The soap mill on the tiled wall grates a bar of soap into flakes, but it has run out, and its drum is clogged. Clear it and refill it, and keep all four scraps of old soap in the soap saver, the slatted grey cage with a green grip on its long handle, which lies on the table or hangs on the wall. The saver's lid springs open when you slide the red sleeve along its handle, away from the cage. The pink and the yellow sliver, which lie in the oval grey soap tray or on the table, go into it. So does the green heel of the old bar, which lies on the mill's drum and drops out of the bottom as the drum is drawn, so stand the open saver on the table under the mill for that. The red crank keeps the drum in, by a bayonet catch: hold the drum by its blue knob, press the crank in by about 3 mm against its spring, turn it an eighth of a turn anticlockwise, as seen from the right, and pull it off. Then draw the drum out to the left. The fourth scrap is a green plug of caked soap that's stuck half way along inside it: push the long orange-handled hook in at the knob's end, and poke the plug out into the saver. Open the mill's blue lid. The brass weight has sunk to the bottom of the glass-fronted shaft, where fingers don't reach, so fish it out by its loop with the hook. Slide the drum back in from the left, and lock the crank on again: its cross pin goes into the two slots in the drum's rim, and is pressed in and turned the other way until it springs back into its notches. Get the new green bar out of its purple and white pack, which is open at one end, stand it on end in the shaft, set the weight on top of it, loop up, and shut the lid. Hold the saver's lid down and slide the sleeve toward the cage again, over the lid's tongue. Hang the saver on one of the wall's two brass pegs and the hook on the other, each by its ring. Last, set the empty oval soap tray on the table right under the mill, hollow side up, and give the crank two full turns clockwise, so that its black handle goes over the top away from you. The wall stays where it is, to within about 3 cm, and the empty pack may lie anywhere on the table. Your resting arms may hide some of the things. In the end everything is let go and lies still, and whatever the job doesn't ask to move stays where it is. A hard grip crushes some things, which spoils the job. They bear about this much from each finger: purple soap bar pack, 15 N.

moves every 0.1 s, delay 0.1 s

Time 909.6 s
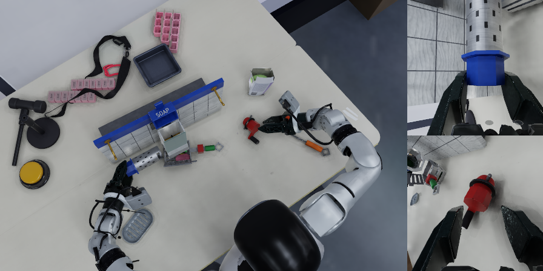C573 R543775347414550506542564564043e595729309 L449765317519534592519591463037e462734240

R455478476526472490500
R450486473528470487500
R448496473529469485500
R450505472528470483500
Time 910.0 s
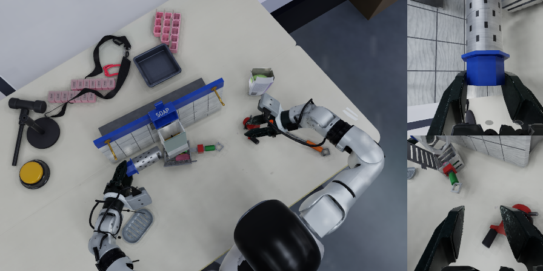C573 R525766340420560496520533592041e591726313 L449765317519534592519591463037e462734240

R452514472528471482500
R455520473528471481500
R475517484519482486500
R493512493509492492500
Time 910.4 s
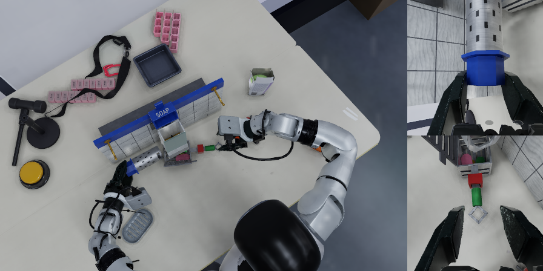C573 R507768331434575491489502599041e580728319 L449765317519534592519591463037e462734240

R504508499502499496500
R500502499
hold
hold
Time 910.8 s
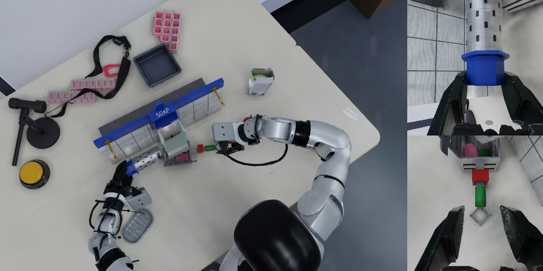C573 R508771331437577493489500599041e577729320 L449765317519534592519591463037e462734240

hold
hold
R493506498
R486513497500500501500
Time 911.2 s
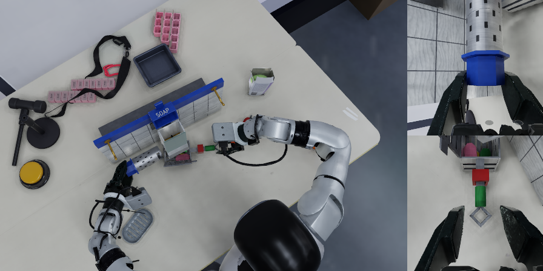C573 R508771331437577492488500599041e576730320 L449765317519534592519591463037e462734240

R484517498
R486517502
R490513502
R492510502
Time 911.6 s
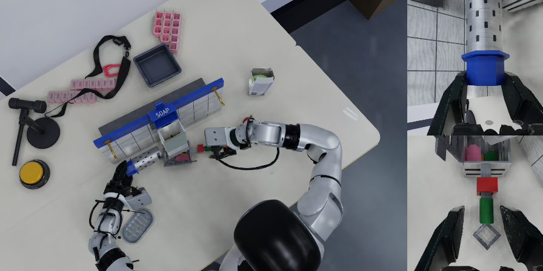C573 R502777329437577492488501599041e572733320 L449765317519534592519591463037e462734240

R496505502
R497502502
R499500501
hold
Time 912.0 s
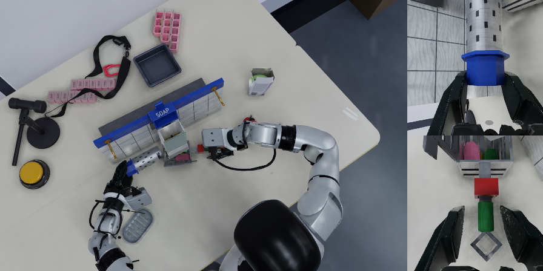C573 R502778330437577492488501599041e571734320 L449765317519534592519591463037e462734240

R498499500500500501460
R499499500500500501460
R499499500500500501474
R499500500500500500486
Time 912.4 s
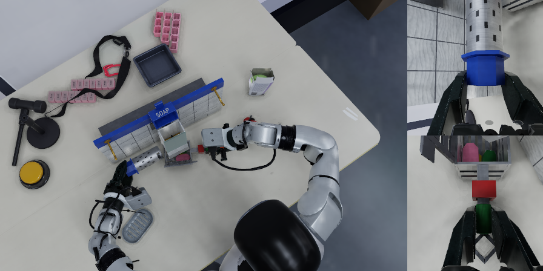C573 R501778330437577493489500599015e571734320 L449765317519534592519591463037e462734240

R500500500500500500486
R500500500500500500486
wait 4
R502496495
R505493490
R509493481500499500490
R511495473499497501490
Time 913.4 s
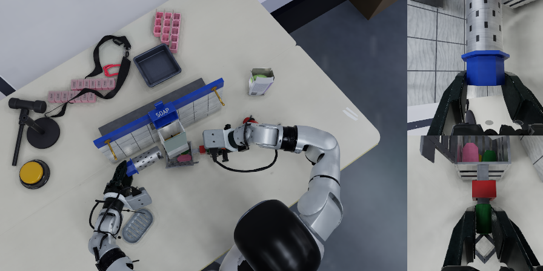C573 R503777328438578494489499599015e573734320 L449765317519534592519591463037e462734240

R507496464499488501490
R503495460499480501490
R498496456500471500490
R497497455500466500490
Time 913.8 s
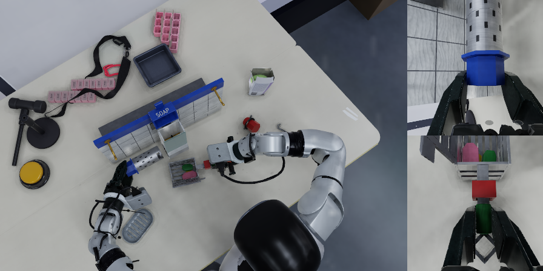C573 R505776315440578480470501595015e575734319 L449765317519534592519591463037e462734240

R497503468500474500490
R499510479500484500490
R500509491500493500490
R500504497
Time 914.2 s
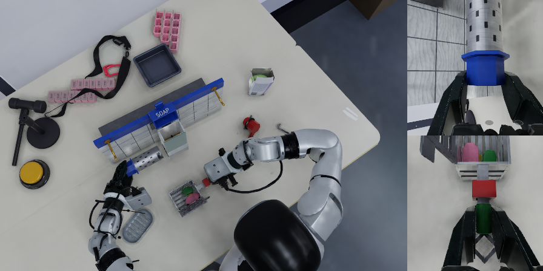C573 R504777306446578467448500586015e573733320 L449765317519534592519591463037e462734240

R500501498
hold
hold
R500500499500500500528
R500500499500500500528
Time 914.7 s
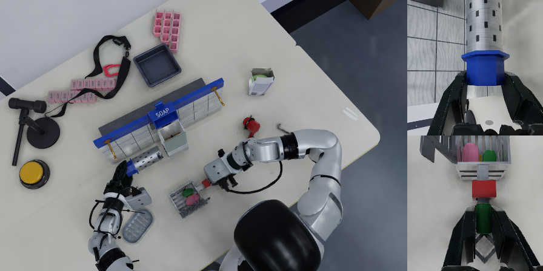C573 R504778306446577466447500585017e572733320 L449765317519534592519591463037e462734240

R500501500500500500522
R501501500500500500505
hold
hold
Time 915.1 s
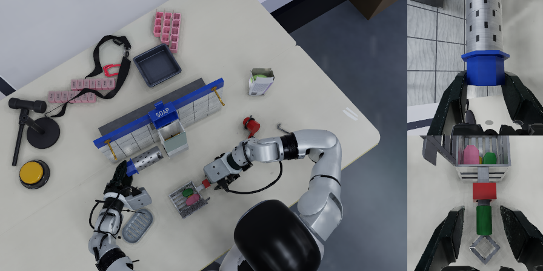C573 R504778306446577466447500585042e573732320 L449765317519534592519591463037e462734240

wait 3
R508488505
R517477510
R532474513499507497492
R542478513498513495492
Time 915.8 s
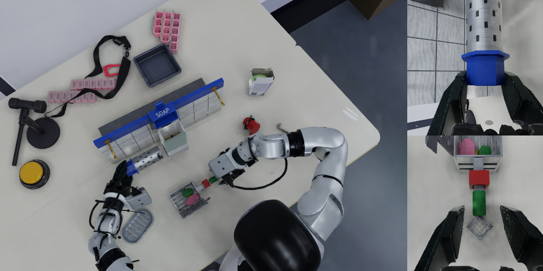C573 R510773311446579470450498586040e579727319 L449765317519534592519591463037e462734240

R552486513498520492495
R554490514498522492500
R554492513498523492500
R551491514499523494500
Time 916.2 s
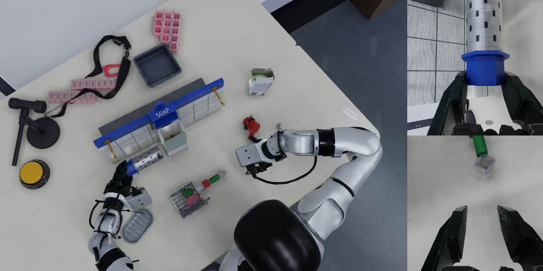C573 R533771317452586483475505597035e591712312 L449765317519534592519591463037e462734240

R549493515500524494500
R548495516500525495500
R548500517499526496500
R556507520499528494500
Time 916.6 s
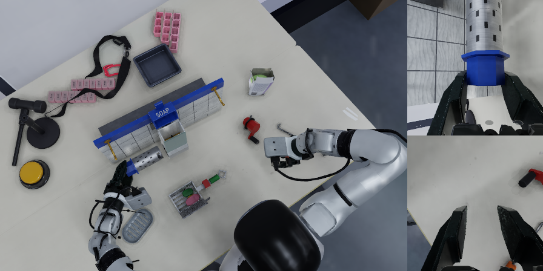C573 R552769322459591497501504600035e592692304 L449765317519534592519591463037e462734240

R562512519499529492500
R566514520499529490500
R571515518499530488500
R572515518499530487500
